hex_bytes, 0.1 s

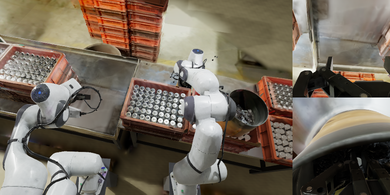R 330 1059 708, 0 100 -8, 75 6 66, 14. L -365 804 452, 4 89 46, -100 1 7, 88. Camera 1192, 1 87 49, 100 -1 0

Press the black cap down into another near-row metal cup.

7FD8037827F58057E2FFF800800800800800800000
